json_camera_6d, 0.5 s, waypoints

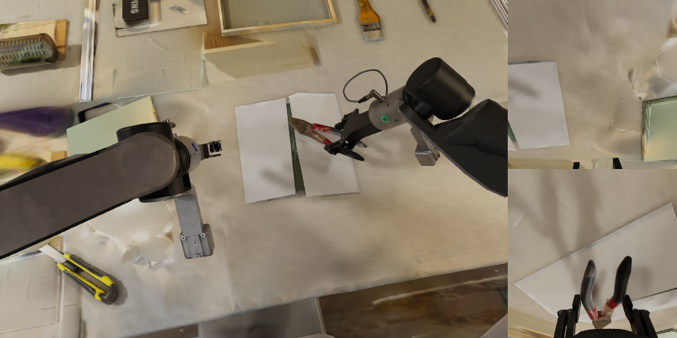R 178 -70 708, -37 16 91, -46 82 -34, 52. L -102 -36 624, 3 -12 99, -98 17 5, 42. Camera 700, -1 -37 -93
{"right": {"position": [0.178, -0.070, 0.708], "rotation": [0.802, 0.550, 0.232, -0.465, 0.819, -0.336], "gripper": 0.052}, "left": {"position": [-0.102, -0.036, 0.624], "rotation": [0.174, 0.978, 0.114, -0.984, 0.169, 0.050], "gripper": 0.042}}

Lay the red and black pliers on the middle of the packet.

{"right": {"position": [0.117, -0.065, 0.721], "rotation": [0.834, 0.488, 0.257, -0.395, 0.854, -0.338], "gripper": 0.011}, "left": {"position": [-0.102, -0.036, 0.624], "rotation": [0.173, 0.978, 0.113, -0.984, 0.168, 0.050], "gripper": 0.042}}
